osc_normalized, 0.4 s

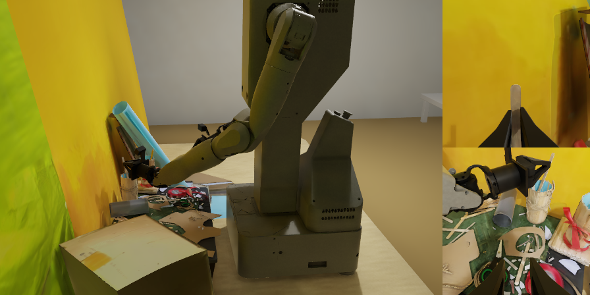R 342 -171 214, 87 31 -38, 34 -94 0, 23. L 635 -143 188, 74 -67 7, -67 -74 0, 8. Base. Camera 419 1847 979, -10 -93 -34, -99 10 0

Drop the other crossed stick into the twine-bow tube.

[0.000, 0.000, 0.000, 0.000, 0.000, 0.000, 0.47, -0.018, 0.037, -0.151, 0.009, 0.013, 0.004, 0.91, 0.000, 0.000, 0.000]
